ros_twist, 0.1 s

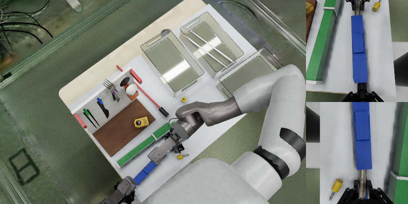R 208 -142 16, -1 22 -98, 100 3 -1, 17. L 190 69 11, 4 -67 -75, -100 -6 0, 0. Camera 109 34 1206, 23 -20 -95, -64 -77 0

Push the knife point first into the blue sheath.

right_twist: {linear: {x: -0.006, y: 0.005, z: 0.001}, angular: {x: 0.00, y: 0.00, z: 0.00}}
right_gripper: {position: 0.045}
left_twist: {linear: {x: 0.018, y: 0.025, z: 0.145}, angular: {x: -0.05, y: -0.04, z: -0.01}}
left_gripper: {position: 0.040}
